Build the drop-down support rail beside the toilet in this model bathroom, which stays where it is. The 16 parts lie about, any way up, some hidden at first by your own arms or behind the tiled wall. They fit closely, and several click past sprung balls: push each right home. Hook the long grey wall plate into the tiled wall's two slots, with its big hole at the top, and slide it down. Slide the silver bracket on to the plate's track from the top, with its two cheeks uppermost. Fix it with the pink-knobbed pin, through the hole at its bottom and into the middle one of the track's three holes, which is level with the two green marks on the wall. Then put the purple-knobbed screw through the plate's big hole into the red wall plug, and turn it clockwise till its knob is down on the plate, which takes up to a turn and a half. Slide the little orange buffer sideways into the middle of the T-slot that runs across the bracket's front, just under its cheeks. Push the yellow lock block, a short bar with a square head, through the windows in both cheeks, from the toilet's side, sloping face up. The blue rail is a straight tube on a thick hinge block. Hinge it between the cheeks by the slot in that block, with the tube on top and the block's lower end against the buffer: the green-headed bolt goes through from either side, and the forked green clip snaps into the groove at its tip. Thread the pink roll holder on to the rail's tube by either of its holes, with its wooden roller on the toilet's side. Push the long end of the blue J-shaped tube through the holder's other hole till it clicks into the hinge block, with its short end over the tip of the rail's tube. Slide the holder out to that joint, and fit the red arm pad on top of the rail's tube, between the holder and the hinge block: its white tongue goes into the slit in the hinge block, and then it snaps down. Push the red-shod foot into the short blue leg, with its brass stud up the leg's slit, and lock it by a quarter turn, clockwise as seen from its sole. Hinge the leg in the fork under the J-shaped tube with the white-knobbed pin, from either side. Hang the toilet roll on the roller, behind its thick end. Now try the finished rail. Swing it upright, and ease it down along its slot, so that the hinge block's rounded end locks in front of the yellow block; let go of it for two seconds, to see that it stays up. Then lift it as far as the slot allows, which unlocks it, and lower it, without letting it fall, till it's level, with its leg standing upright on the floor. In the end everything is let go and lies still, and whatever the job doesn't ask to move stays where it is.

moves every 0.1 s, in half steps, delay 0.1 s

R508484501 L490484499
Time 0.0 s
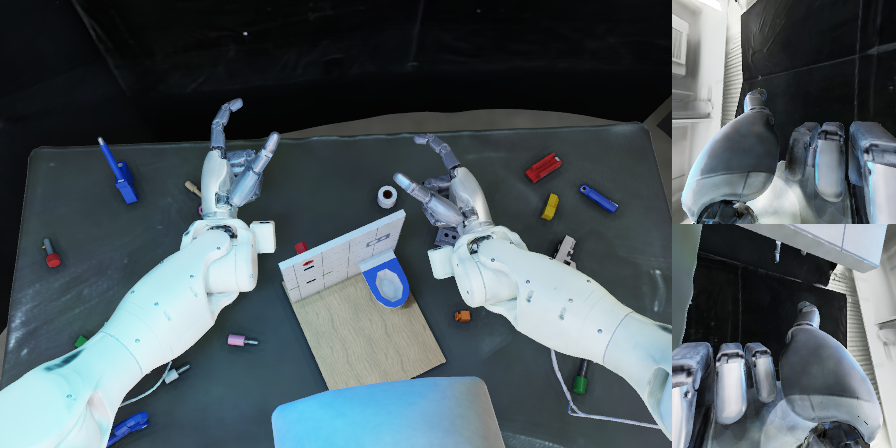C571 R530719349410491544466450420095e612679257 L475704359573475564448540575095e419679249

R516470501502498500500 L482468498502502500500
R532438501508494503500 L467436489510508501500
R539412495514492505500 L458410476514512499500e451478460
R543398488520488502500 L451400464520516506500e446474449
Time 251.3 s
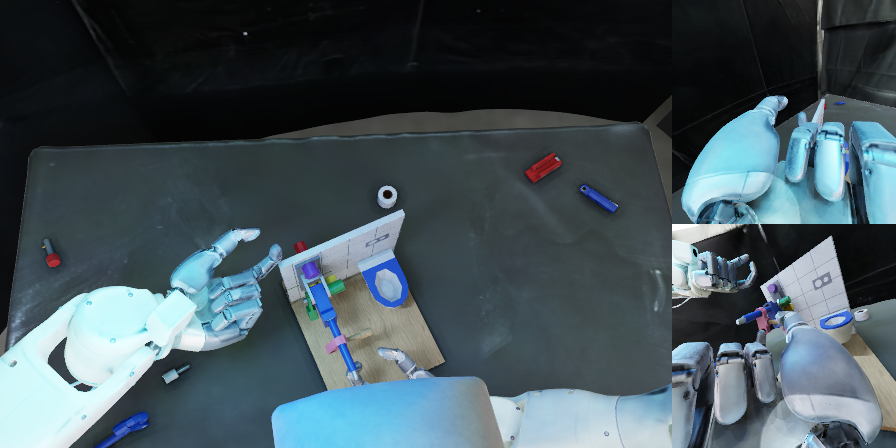C571 R517725275447445565585472545031e618681249 L476686307570477568552582474030e393648211

R562412544559498493500e551448472 L394554495520478548500
R558422545559498487500 L390550492520478548500
R553428539560498485500 L389548488518480550500
R549438534560500481500 L387544484518482552500
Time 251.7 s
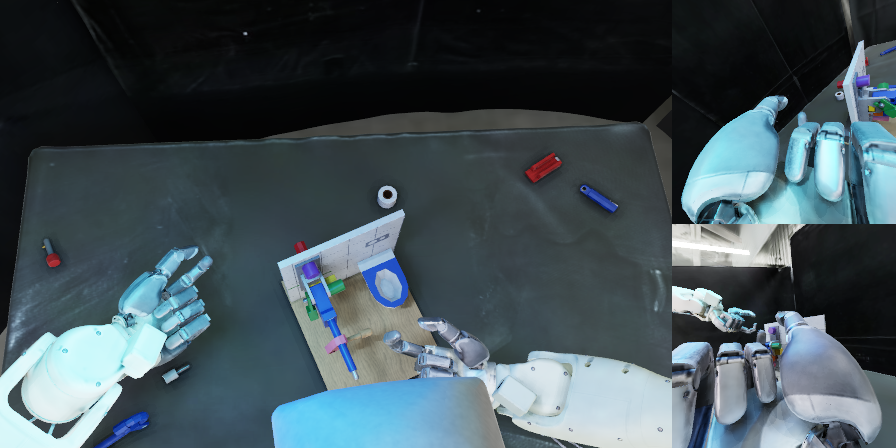C571 R529707283441427534581450531031e628669244 L453697306565491576520598494030e393651196

R547448532558502477500 L387538480517484554500
R546456530556504475500 L390532474517486556500
R542462528557506473500 L394526471517490558500e512482453
R540466528557506473500 L403520465517494558500e512474459
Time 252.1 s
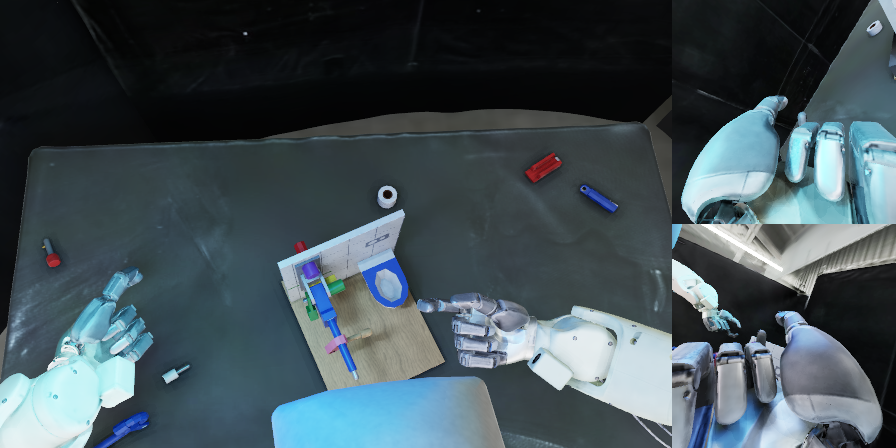C571 R538696289429430502570429503031e634660239 L429704301557506582478597508030e395651183

R540468530555506471500 L409520462515498558500
R538472529555506469500 L419514459513504557500
R538474529555506471500 L430510456511508559500
R535474531555506471500 L442510453511514557500
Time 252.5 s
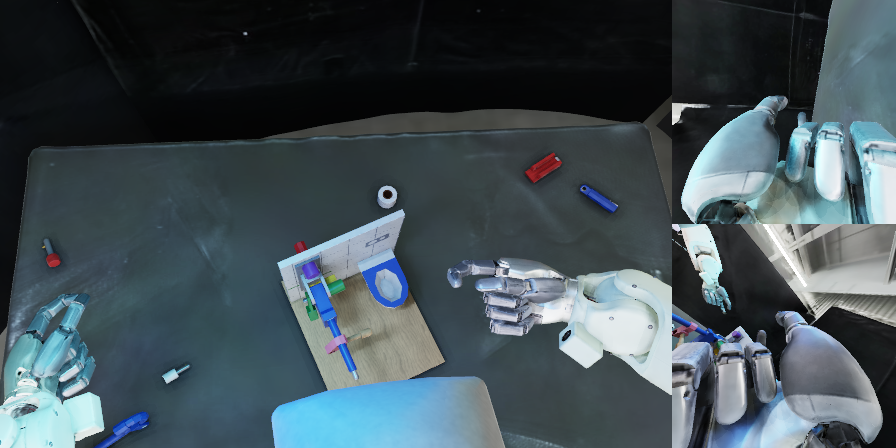C571 R546690295415452479552421468031e637654233 L411707293552521583438576519030e398646175

R533474531555506469500 L450512451509518557500
R533472531555506469500 L465516447507524555500e509460491
R533472531555506471500 L477520444505528553500e506456499
R531470531555504471500 L491530439502532550500
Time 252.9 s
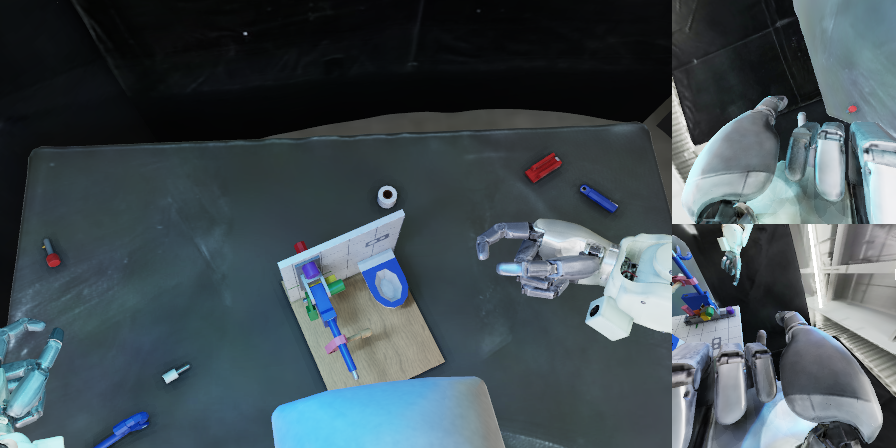C571 R553685301406485469533431435031e639650229 L402710282552537577417543535030e400640171

R531470531555504471500 L498536436500536548500
R529468531555504471500 L510546427496540544500
R526466528555504471500 L519554421494544542500
R524466528557502471500 L527564416495546536500e490482527
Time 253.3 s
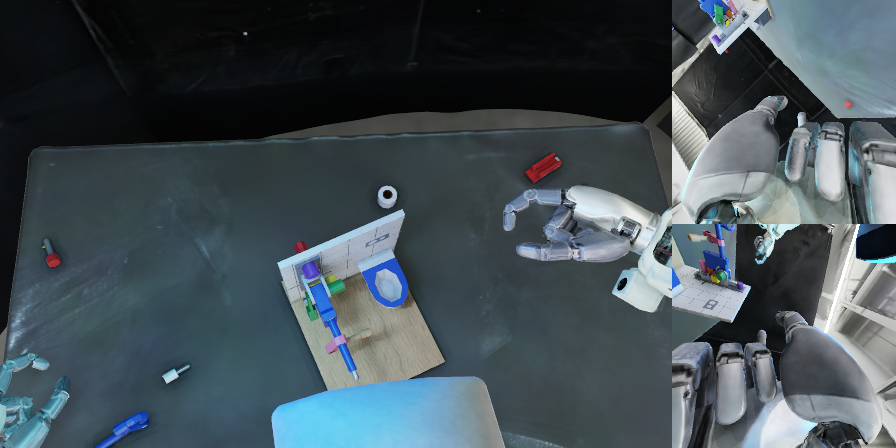C571 R559679307406520472518458411031e640648225 L403718268555557561421513560030e401634171

R524468528557500471500 L538572415493548532500e485492537
R518470526555498473500 L544572432492540523500
R516472523555498473500 L545570450495534516500
R511490517550496476500 L534552475497520508500
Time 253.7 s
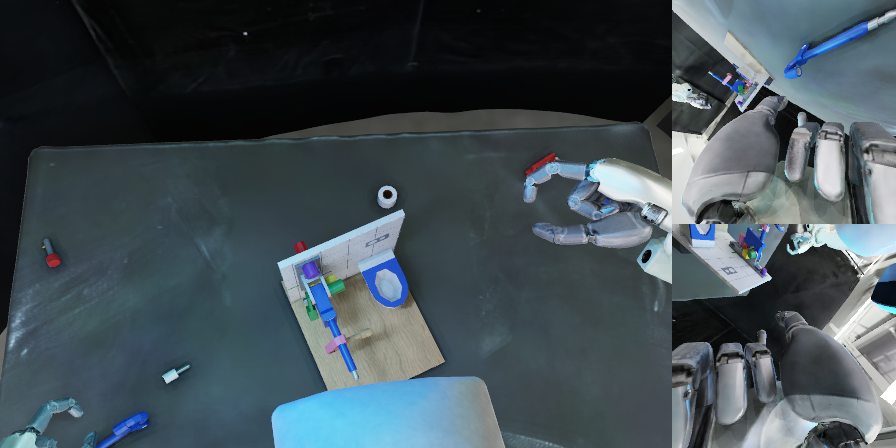C571 R564673313414549487513495401031e641647223 L411733252557572540442501582030e398634177

R505504512546494478500 L522534496500508502500
R500520504527496486500 L510516501
R498530496510496495500 L504504500
R498520496
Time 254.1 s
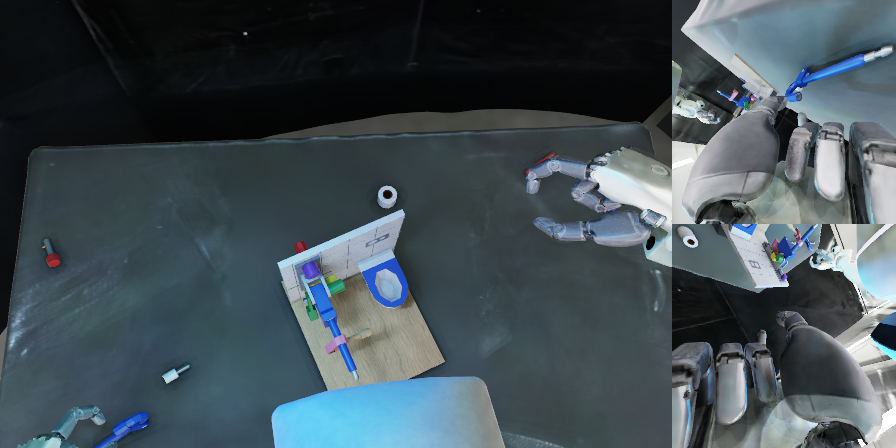C571 R565675315421562499517520403031e641646222 L415739250558573536447500585030e396637182

Le503504490
Le503504490
hold
hold
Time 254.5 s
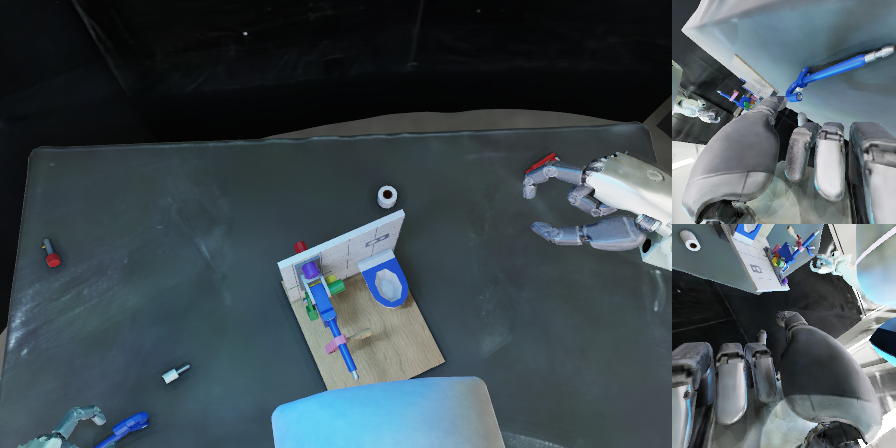C571 R564677315422562499518520404031e641647222 L415739250558573536448500585030e396638181

hold
hold
hold
hold
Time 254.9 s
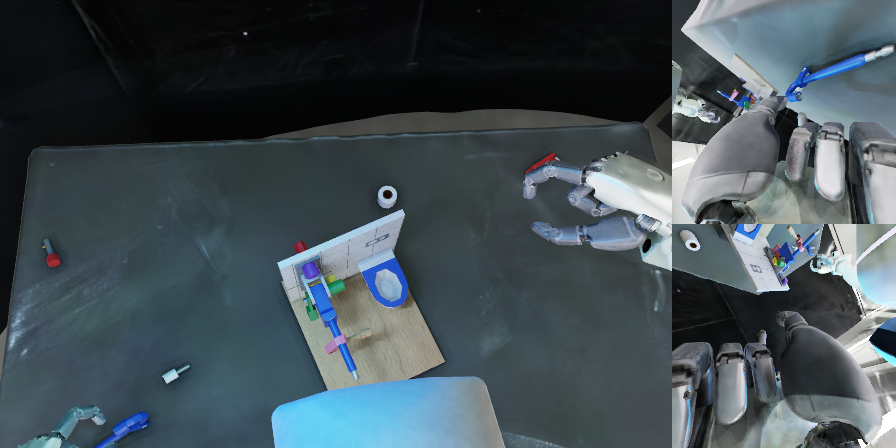C571 R564677315422562499518520404031e641647222 L415739250558573536448500585030e396638181

hold
L511512507
L521526514
L519520512
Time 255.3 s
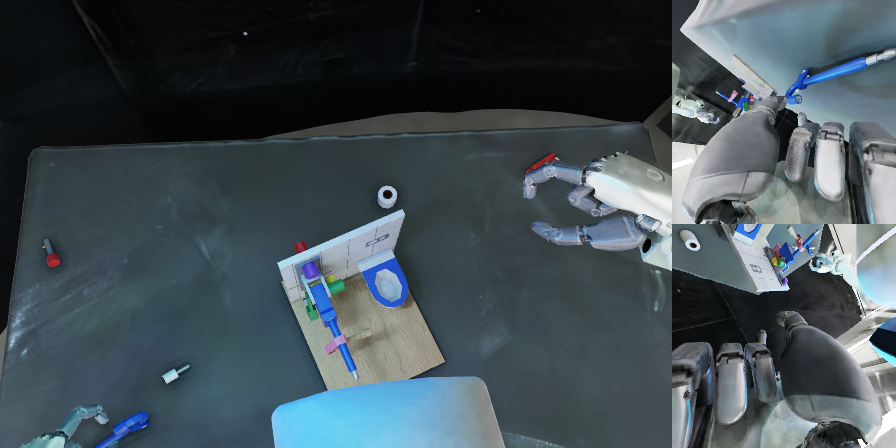C571 R564677315422562499518520404031e641647222 L416741251558573536447500585030e396639182

L509512507
L508508505
L507508507
L506506505e501510494
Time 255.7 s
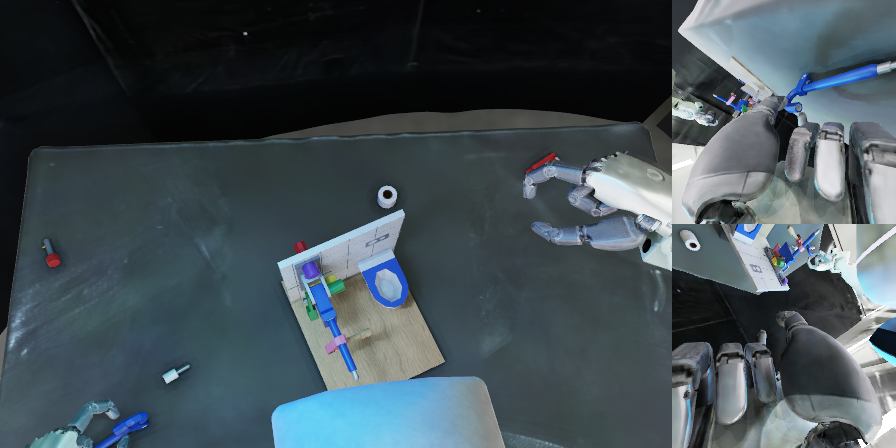C571 R564677315422562499518520404031e641647222 L419744252558573535448500585030e395642185

L504504502e503508488
hold
hold
hold
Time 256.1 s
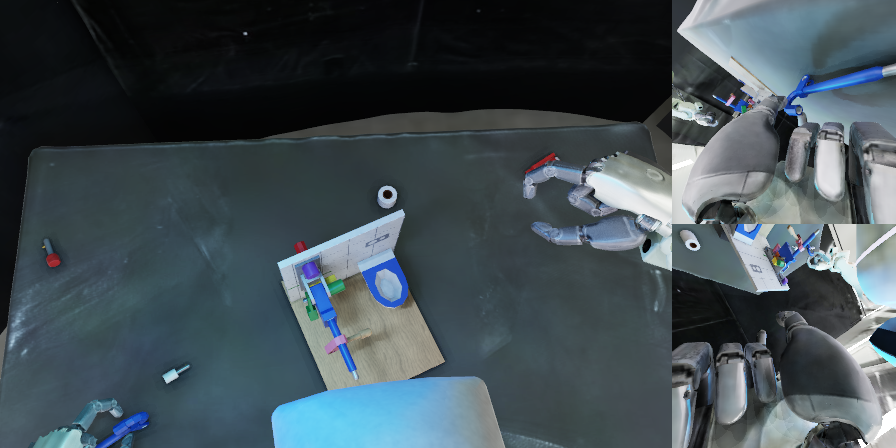C571 R564677315422562499518520404031e641647222 L420744253558573536448500585030e395643184

hold
L500500500500500500468
L500500500500500500468
L500500500500500500490
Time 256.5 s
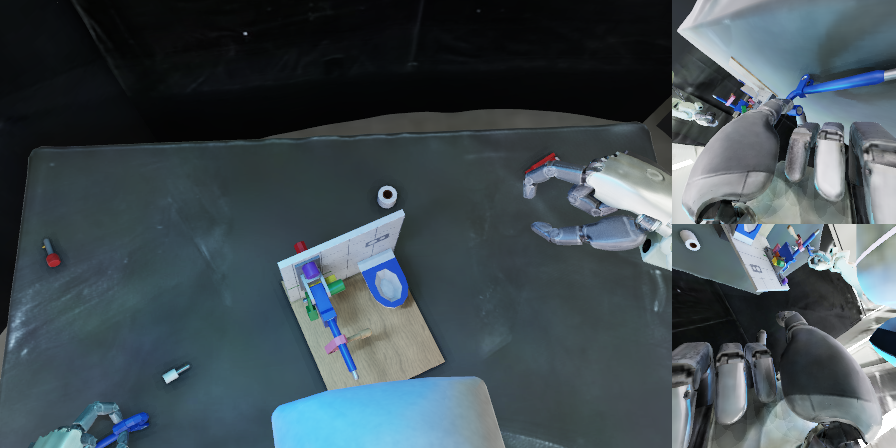C571 R564677315422562499518520404031e641647222 L420744253558573536448500585012e395643184

L500500500500500500490
L500500500500500500490
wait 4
L500492500
L500484500
L500474500
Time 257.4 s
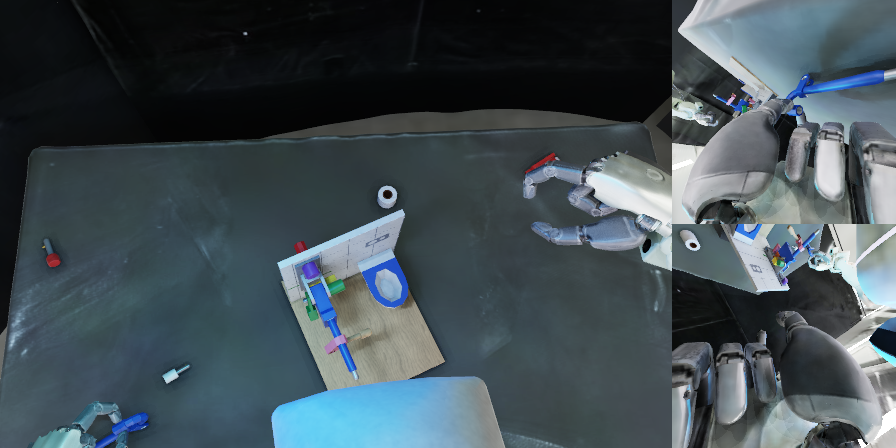C571 R564677315422562499518520404031e641647222 L420743253558573536448500585012e395642183

L500466500
L498468500
L498472500
L498484500
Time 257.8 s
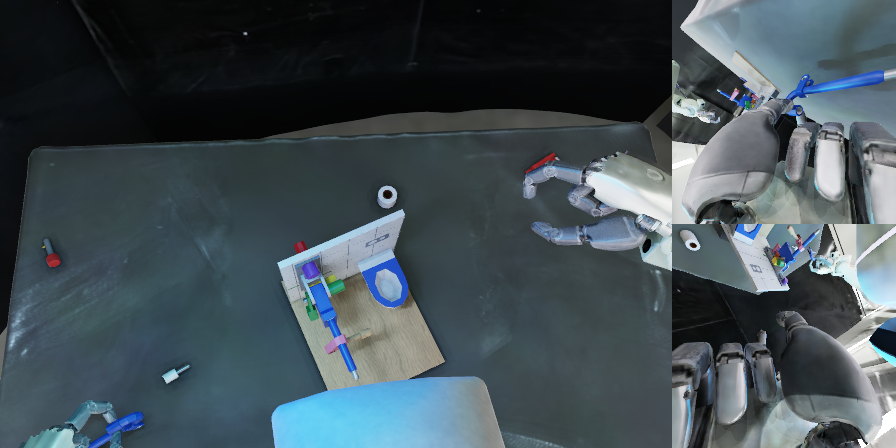C571 R564677315422562499518520404031e641647222 L420737253558573536448500585012e397638178

L500496500
hold
hold
L506482505
L509466507500500496490
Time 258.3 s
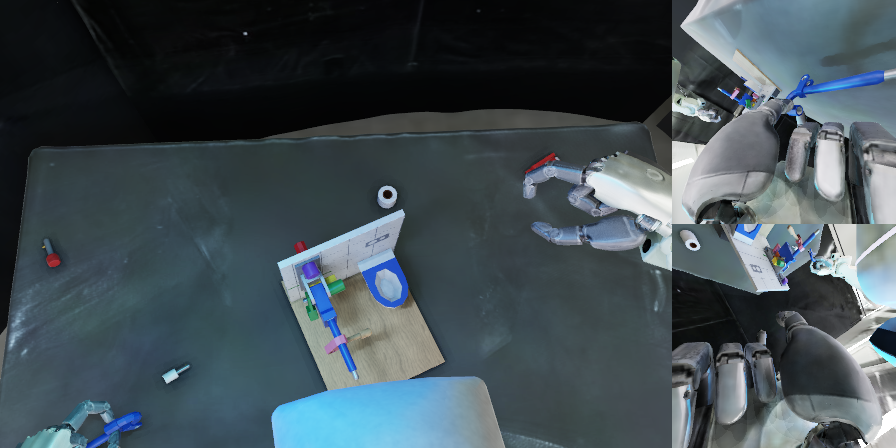C571 R564677315422562499518520404031e641647222 L420735253558573536448500585012e398637177

L540454526501508488490
L574448545503514484490
L594454550504520482490
L606462549502526482490e482514543
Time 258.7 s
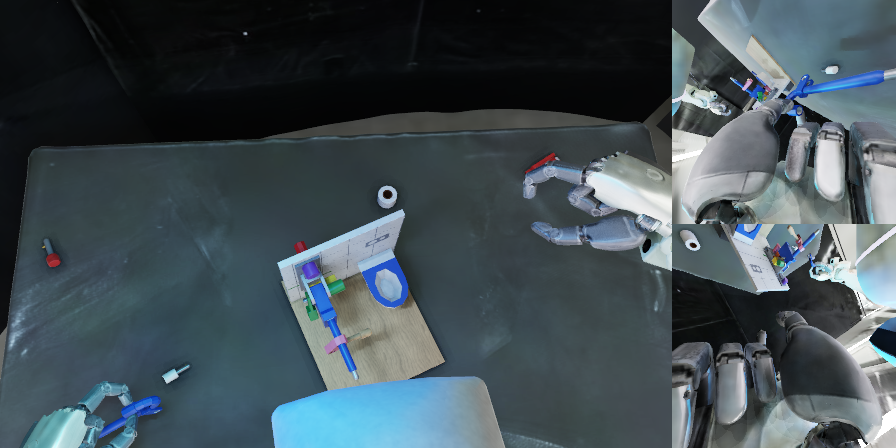C571 R564677315422562499518520404031e641647222 L431725260567567532454504589012e399636176

L613464544501530484490e480520550
L615468534501532484490
L618468528503536486490
L620466523503540490490
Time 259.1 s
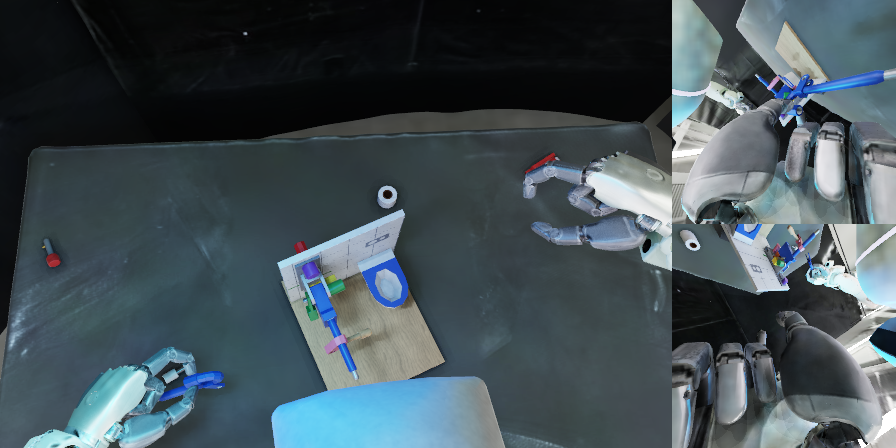C571 R564677315422562499518520404031e641647222 L455718268580558515477507597012e395641185

L622466511505542494490
L622466503506544497490
L621470491508548499490
L622472481510552503490
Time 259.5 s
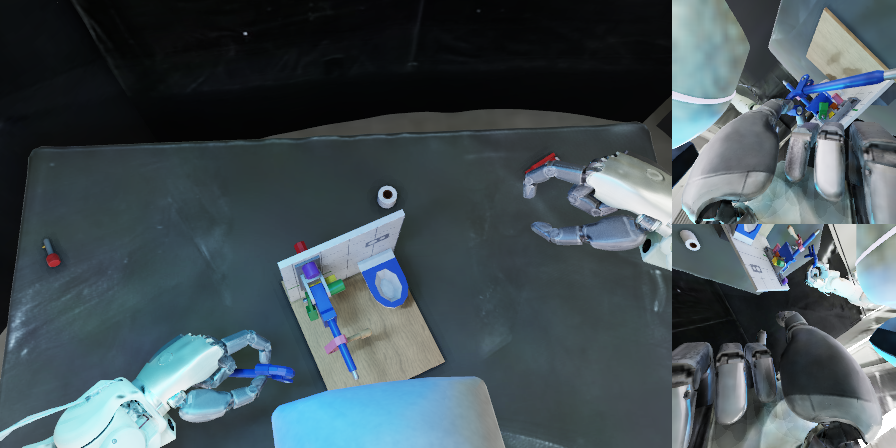C571 R564677315422562499518520404031e641647222 L481711270583555490509504600012e393649199

L615480466513556509490
L610486455517558514490
L593498448519556518490
L575508444520556520490
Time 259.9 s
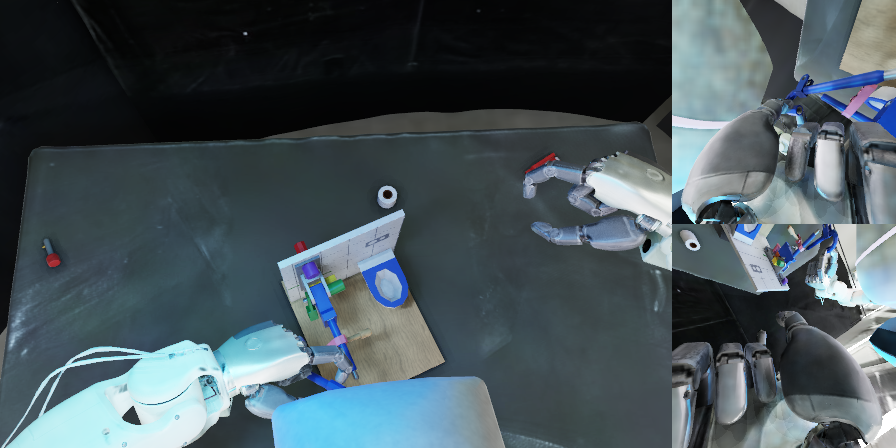C571 R564677315422562499518520404031e641647222 L504708262568564464549497587012e395657217

L555522445522556522490
L541530447524554522490
L517536461522548522490
L500540476520544520490
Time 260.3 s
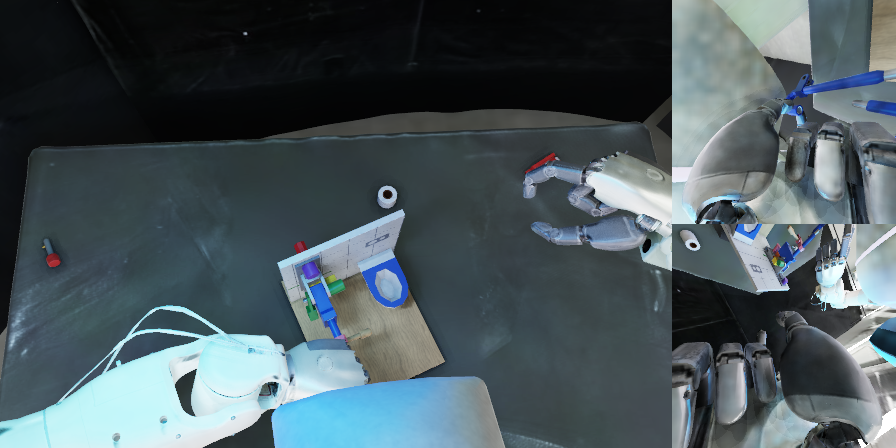C571 R564677315422562499518520404031e641647222 L515714251538580455580496560012e401661233

L488530499511526511490
L483516515506512505490
L489506511
hold
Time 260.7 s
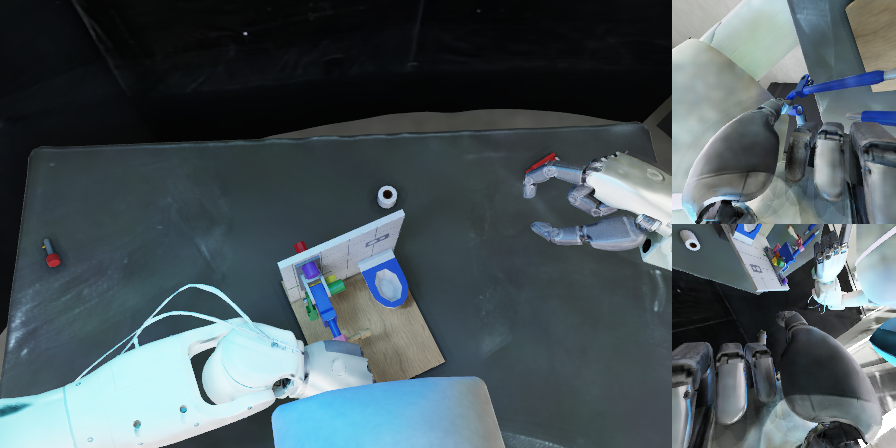C571 R564677315422562499518520404031e641647222 L512719251524587456589498545012e404662239

hold
hold
L501502506
L501502512500498498490
L497500516
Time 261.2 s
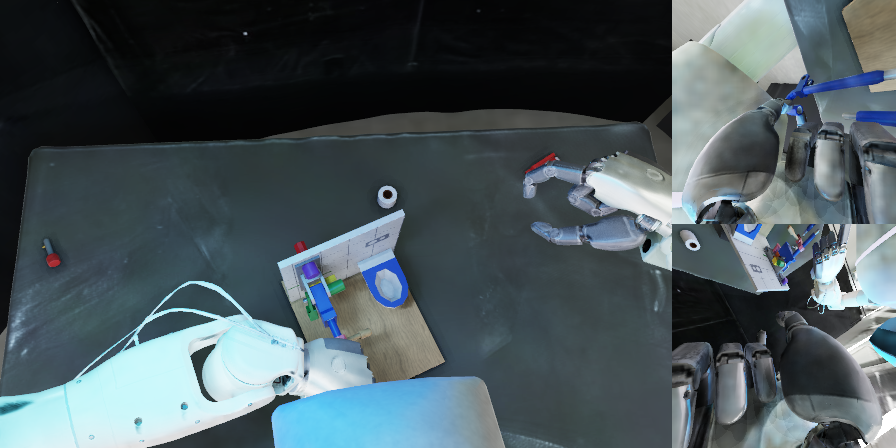C571 R564677315422562499518520404031e641647222 L512720252524587457589498545012e404662240

L492500519
L492500519
L494500520
L492500519
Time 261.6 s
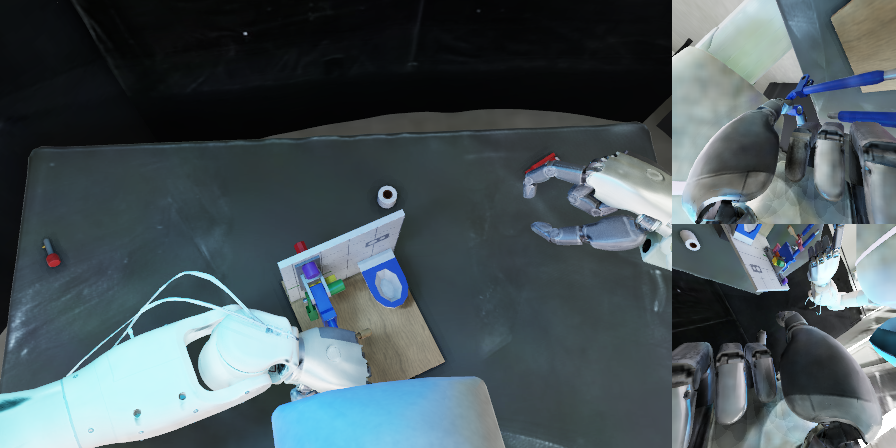C571 R564677315422562499518520404031e641647222 L511720256525587457589497546012e404661240

L492498519
L495498516
L495498512
L497498506
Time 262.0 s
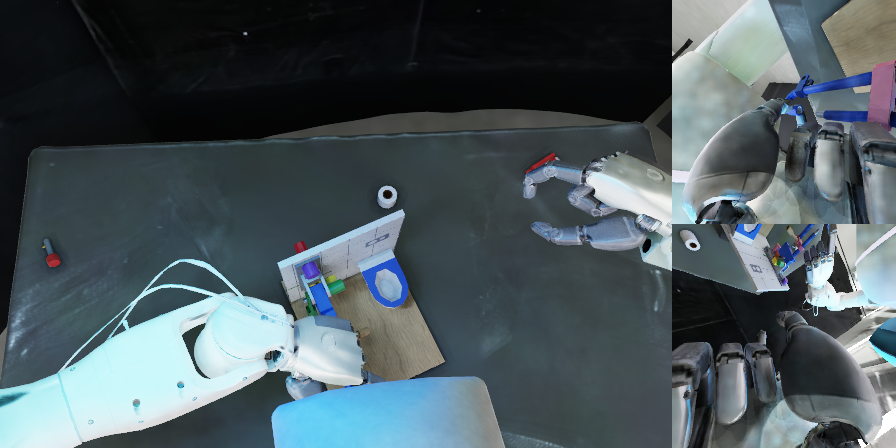C571 R564677315422562499518520404031e641647222 L509720259525587457589497546012e405661240

Le501490506
Le501490506
hold
hold
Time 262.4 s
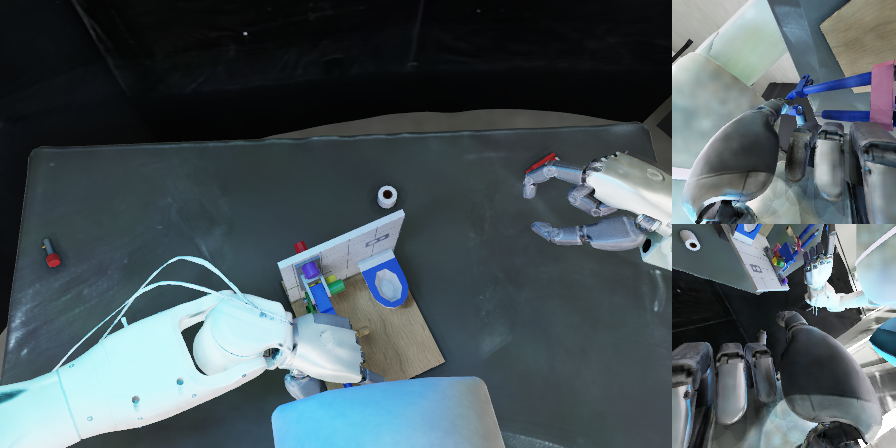C571 R564677315422562499518520404031e641647222 L509720260525587457589497545012e405660241

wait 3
L504502504
L505504507
L507502509
L509502509
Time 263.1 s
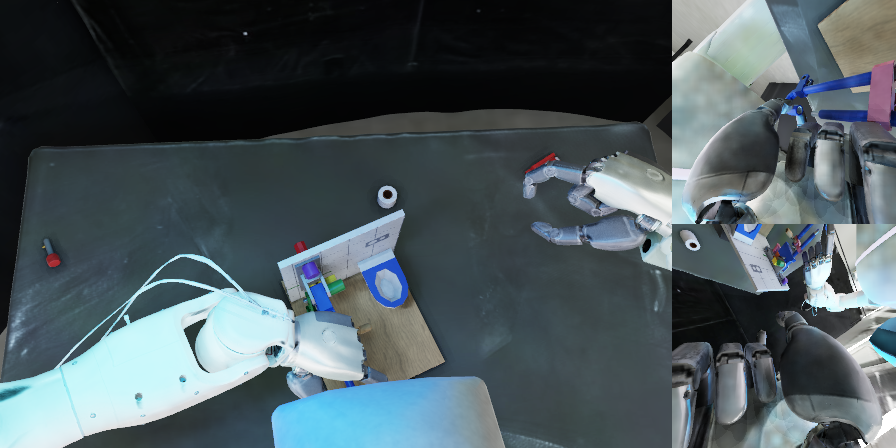C571 R564677315422562499518520404031e641647222 L510720261525587457589497546012e406660242

L507502507
L505500507
L505500507
L504502504
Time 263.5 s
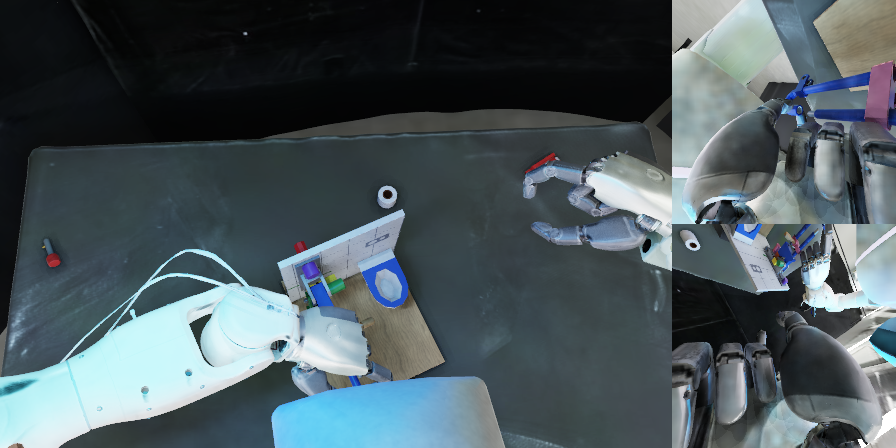C571 R564677315422562499518520404031e641647222 L511720262525586457589497546012e407660244

hold
Le501490506
Le501490506
hold
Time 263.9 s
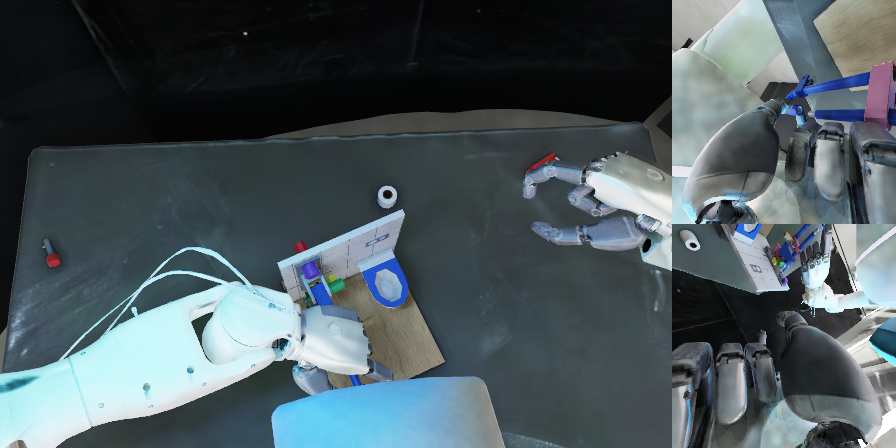C571 R564677315422562499518520404031e641647222 L511720262525586456589497545012e407659245

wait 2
L501500506
L501500510
L501500512502496500490
L501500516
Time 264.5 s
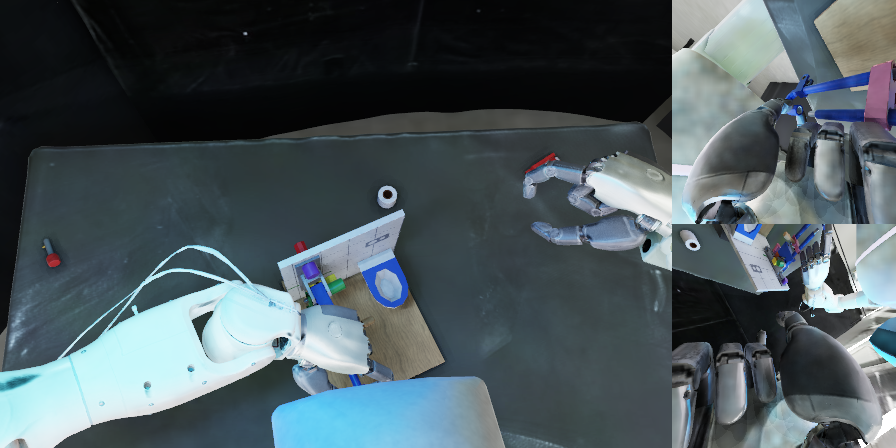C571 R564677315422562499518520404031e641647222 L511720262525586456589498545012e407659245

L501500516
L501500516
L501500516502496500490
L502500520
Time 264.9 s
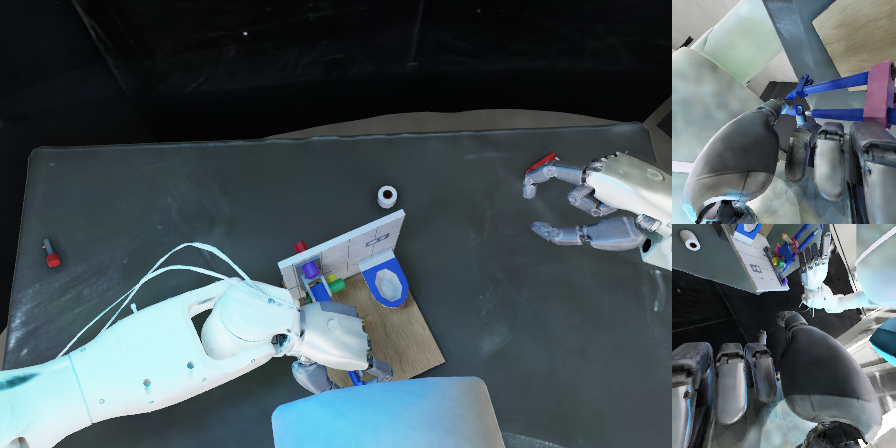C571 R564677315422562499518520404031e641647222 L511720264525586455589498546012e408659245

L500502518
L499504516
L499504514
L499504514e502490504
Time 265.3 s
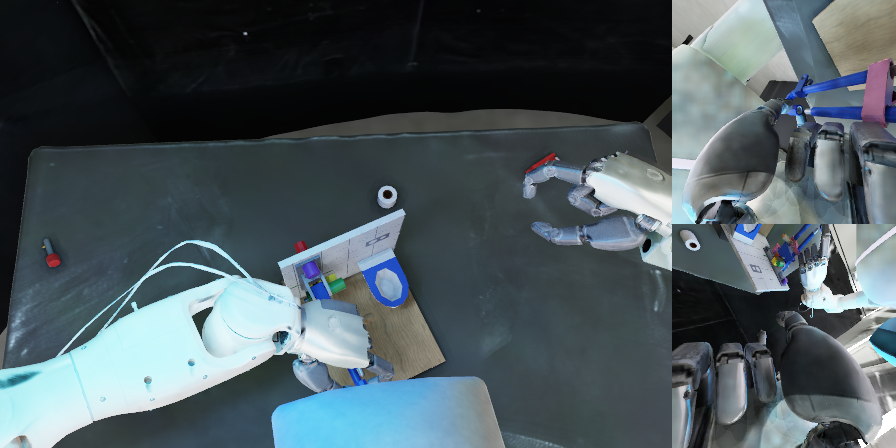C571 R564677315422562499518520404031e641647222 L512719264526585455589498546012e408659246

L499504514e502490504
L499502516504496502490
L499502514504496500490
L499504512
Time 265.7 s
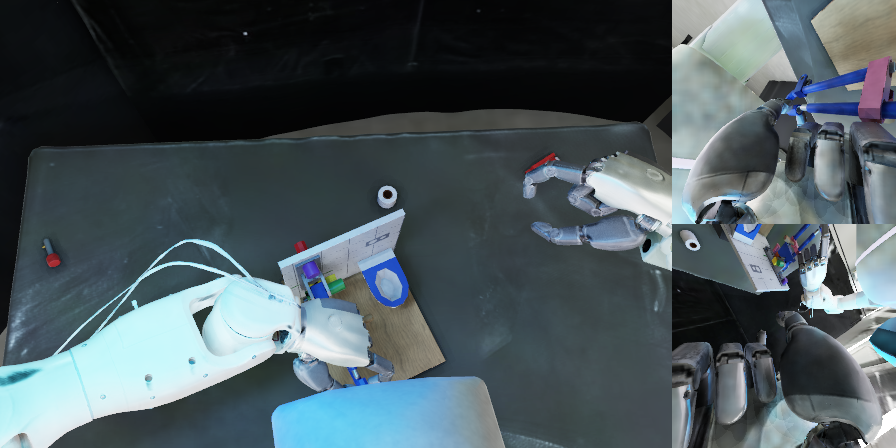C571 R564677315422562499518520404031e641647222 L512719265526586455588498547012e408658246

L497504510
L497504510
L497504510
L495504510
L495504510
L495504510
L497504510
L497504510
L495504510
L495504508
L495502508
L497504510
L499504510
L497506510
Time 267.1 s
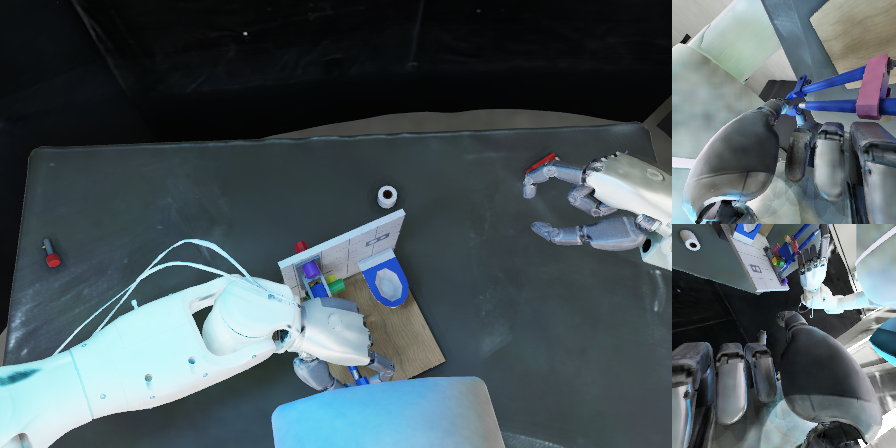C571 R564677315422562499518520404031e641647222 L512719265527586456588497547012e408658246

L495506508
L495506508
L493506507
L493504507
L493504507
L495504508e502488504
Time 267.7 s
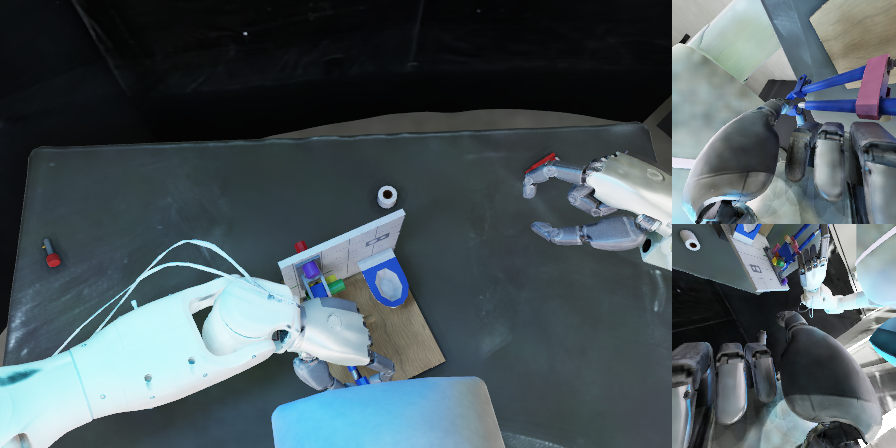C571 R564677315422562499518520404031e641647222 L512719265527586456588497547012e408658246

L497504510e501486506
L497504510
L497504508
L497504508
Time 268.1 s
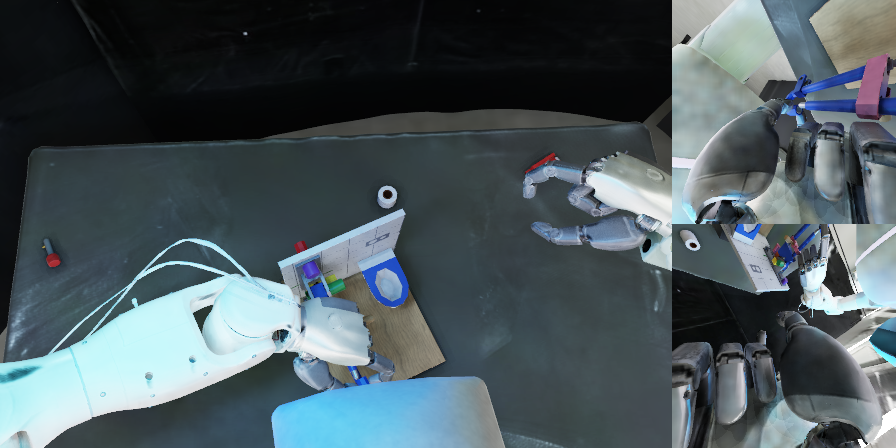C571 R564677315422562499518520404031e641647222 L512719265526586456588497547012e408656247

L497504510
L495504510
L495504508
L495504508
L497504508
L497504508
L495506510
L495504508
L497504508
L497504508
L495504508
L495506508
L495504508
L495502508
L497502510
L499504510
L499504510
L497506508
L497506508
L495508508
L495508508
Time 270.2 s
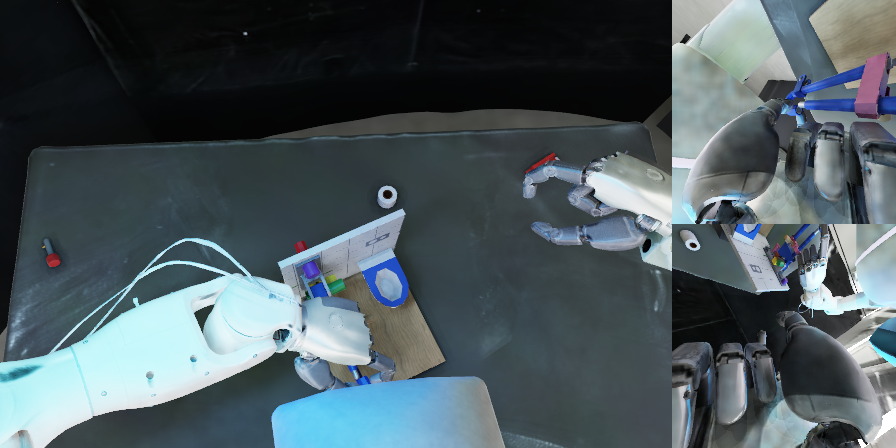C571 R564677315422562499518520404031e641647222 L512719265527586456588497547012e409656247

L493506507
L493506507
L491506507e500488502
L491504507e500486502
L493502507
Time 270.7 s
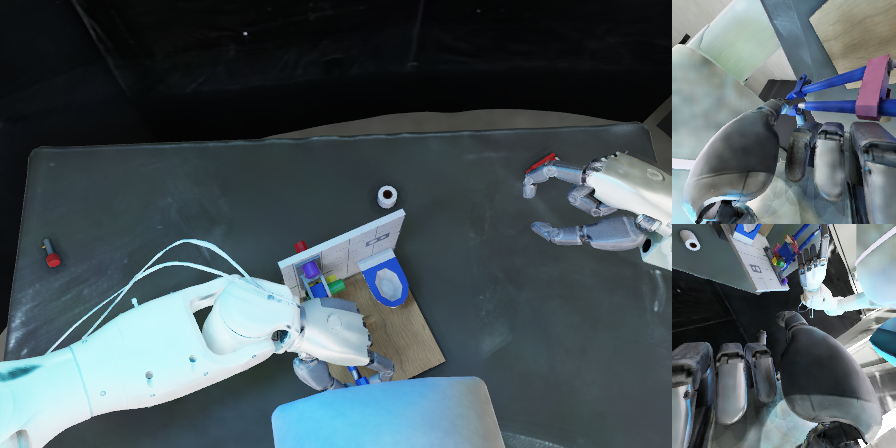C571 R564677315422562499518520404031e641647222 L512719265527586456588496547012e409655247

L495502508
L497502508
L497502510
L499502510
